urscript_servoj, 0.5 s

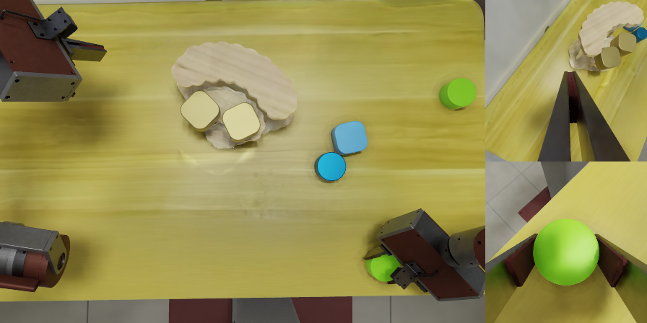R joints 5 95 -64 -107 -6 -6 63, 206 -217 24, -36 35 -87, 71 70 -1, 55. L joints -124 -91 100 -105 -34 116 21, 558 276 201, 18 -47 -86, -81 -57 14, 0. Camera 377 50 742, 4 1 -100, 1 -100 -1
servoj([0.0880, 1.6549, -1.1190, -1.8703, -0.1132, -0.1124, 1.1056]) # right
rq_move(87) # right
servoj([-2.1596, -1.5912, 1.7515, -1.8275, -0.6005, 2.0310, 0.3659]) # left
rq_move(255) # left

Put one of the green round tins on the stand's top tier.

servoj([0.3394, 1.6394, -1.0383, -1.9655, -0.0537, -0.2446, 1.1670]) # right
rq_move(122) # right
